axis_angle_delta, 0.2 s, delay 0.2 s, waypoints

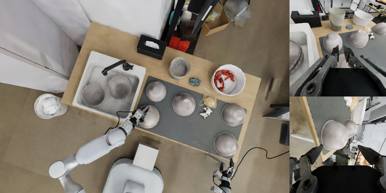R 493 -504 108, 83 -11 -54, 54 -6 84, 101. L 678 121 169, 74 -40 -55, -41 -90 11, 18. Camera 649 139 1324, 8 2 -100, 29 -96 1

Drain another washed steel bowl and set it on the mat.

right position: 0.0 0.0 0.0; rotation: 0.81 -0.58 0.03 0.4; gripper: 10.1
left position: -1.3 10.2 -0.3; rotation: 0.78 -0.29 -0.55 34.8; gripper: 1.7
